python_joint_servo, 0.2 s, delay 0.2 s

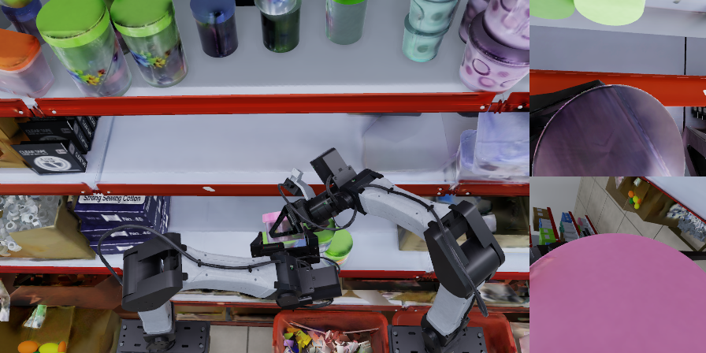R joints 39 98 65 -30 -52 19, 209 31 351, -27 79 -54, 42 -41 -81, 88. L joints -81 98 62 -47 -65 95, 200 32 348, 90 9 -43, -12 99 -4, 98. Camera -250 -1 1339, 52 7 -85, 4 -100 -6
right.servo_j([0.679, 1.702, 1.137, -0.516, -0.910, 0.330])
right.gripper.move(0.088)
left.servo_j([-1.409, 1.702, 1.083, -0.827, -1.126, 1.666])
left.gripper.move(0.098)

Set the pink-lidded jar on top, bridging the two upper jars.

right.servo_j([0.680, 1.702, 1.138, -0.507, -0.910, 0.332])
right.gripper.move(0.081)
left.servo_j([-1.546, 1.694, 1.125, -1.015, -1.135, 1.477])
